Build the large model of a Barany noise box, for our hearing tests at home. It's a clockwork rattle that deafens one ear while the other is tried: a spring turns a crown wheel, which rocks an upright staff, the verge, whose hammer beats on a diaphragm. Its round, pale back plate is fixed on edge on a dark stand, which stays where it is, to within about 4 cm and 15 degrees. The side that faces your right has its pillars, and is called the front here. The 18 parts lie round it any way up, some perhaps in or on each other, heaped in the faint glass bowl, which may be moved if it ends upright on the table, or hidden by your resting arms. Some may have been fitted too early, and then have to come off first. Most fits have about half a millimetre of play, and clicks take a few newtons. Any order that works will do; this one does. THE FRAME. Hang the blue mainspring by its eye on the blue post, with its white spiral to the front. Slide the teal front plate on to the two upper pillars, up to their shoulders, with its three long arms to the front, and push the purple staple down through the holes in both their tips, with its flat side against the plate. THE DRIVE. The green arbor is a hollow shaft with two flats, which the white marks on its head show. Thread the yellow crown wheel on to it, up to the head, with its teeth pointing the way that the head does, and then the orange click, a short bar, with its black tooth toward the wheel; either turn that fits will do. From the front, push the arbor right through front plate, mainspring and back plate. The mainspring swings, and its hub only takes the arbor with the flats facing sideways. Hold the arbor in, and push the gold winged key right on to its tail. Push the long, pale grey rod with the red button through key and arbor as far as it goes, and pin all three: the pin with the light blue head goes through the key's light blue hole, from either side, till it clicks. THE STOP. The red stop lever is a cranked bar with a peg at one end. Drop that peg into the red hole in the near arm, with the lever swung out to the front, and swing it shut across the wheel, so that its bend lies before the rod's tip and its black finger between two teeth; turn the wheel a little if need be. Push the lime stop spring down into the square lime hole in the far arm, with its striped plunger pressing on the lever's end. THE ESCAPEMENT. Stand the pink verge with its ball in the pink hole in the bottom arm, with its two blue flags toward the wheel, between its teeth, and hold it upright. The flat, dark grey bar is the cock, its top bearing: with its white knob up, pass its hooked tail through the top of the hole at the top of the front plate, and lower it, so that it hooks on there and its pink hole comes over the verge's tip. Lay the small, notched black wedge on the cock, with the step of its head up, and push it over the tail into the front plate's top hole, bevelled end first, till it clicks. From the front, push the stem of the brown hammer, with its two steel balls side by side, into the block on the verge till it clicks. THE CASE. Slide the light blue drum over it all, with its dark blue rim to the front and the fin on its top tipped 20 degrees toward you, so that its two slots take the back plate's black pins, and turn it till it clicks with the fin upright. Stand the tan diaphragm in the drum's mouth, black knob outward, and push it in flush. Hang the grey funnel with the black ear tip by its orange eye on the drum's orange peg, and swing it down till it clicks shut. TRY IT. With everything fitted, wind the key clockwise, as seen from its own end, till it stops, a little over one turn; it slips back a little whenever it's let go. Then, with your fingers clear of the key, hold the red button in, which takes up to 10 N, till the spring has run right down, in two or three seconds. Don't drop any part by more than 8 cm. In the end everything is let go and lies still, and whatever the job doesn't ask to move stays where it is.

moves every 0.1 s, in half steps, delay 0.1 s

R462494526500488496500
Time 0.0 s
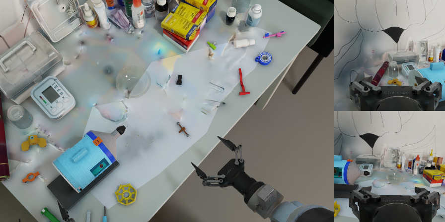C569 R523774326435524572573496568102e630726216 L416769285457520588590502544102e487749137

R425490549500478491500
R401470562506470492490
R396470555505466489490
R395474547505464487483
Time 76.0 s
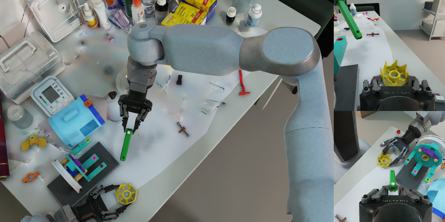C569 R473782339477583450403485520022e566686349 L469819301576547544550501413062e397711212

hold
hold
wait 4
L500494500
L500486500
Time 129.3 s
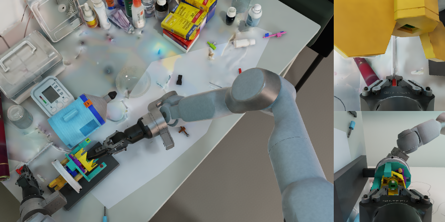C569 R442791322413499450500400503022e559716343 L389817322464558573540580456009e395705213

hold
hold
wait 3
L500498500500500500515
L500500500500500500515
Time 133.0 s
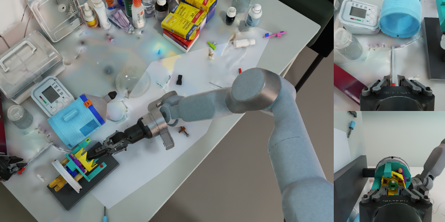C569 R442791322413499450500400503022e559716343 L390810324534587535571500430018e399695232

hold
L505514507500500500509
L510526512499500497509
L515530514499502497507
L507518508
L504514506
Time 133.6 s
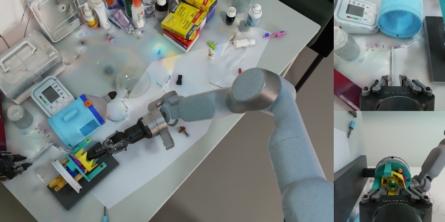C569 R442791322413499450500400503022e559716343 L392814326535587534571499430027e401698234

L505514507
L509516509
L506514510
L502508505
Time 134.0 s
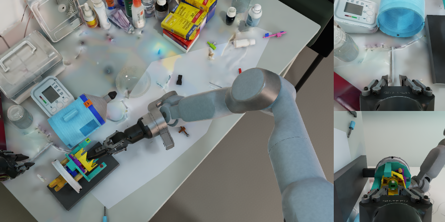C569 R442791322413499450500400503022e559716343 L392817327535587534571499429027e402700236

L504508505
L505510507
L506510505
L504506505500500500472
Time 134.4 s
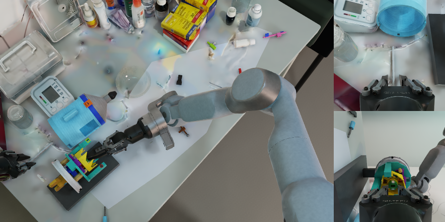C569 R442791322413499450500400503022e559716343 L393819327535587534571499429027e403701237

L500500504500498500472
L503500504500500500482
hold
hold
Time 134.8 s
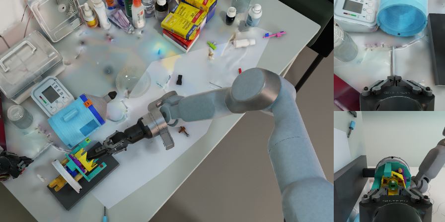C569 R442791322413499450500400503022e559716343 L393819328534587534571499430004e403701237

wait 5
L500494500
L500486500
L500470500
L499460497
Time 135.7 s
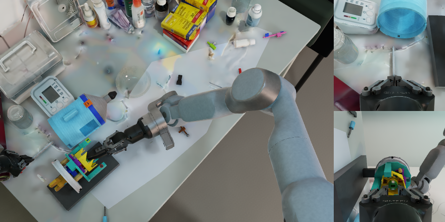C569 R442791322413499450500400503022e559716343 L393816328534587534571499430004e402698235

L500438478
L502420456500502496496
L501434440
L508460432
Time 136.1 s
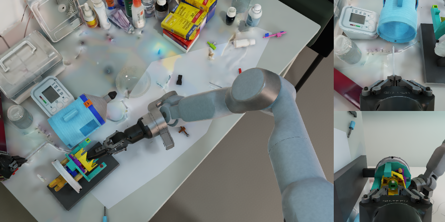C569 R442791322413499450500400503022e559716343 L392802322535587535571499430004e397690226

L514472429497502496496
L509480455e487490451
L509484455e488496449
L514482442499502497496
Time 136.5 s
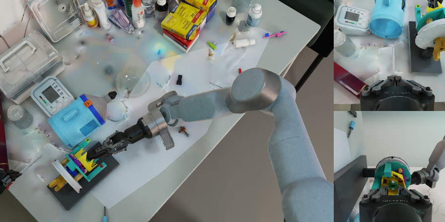C569 R442791322413499450500400503022e559716343 L393798312537587534571498429004e393685215

L508478428
L508484454
L513488453499502497496
L515486440
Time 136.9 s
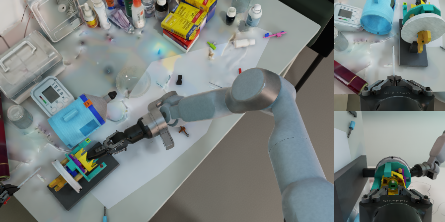C569 R442791322413499450500400503022e559716343 L394795301538586533570497429004e392683203

L511484425499502497496
L516490452
L529490470500502496496e501506462
L538490474498502495496e503508463
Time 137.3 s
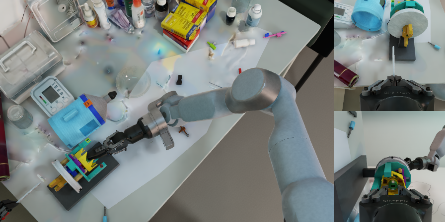C569 R442791322413499450500400503022e559716343 L396792290539586533569496428004e392681192

L537492472
L533492479
L523494485
L519496498
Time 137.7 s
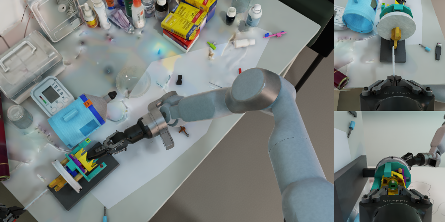C569 R442791322413499450500400503022e559716343 L402791285541585532569493428004e392682187

L513500505
L512500511
L514500512
L515498510
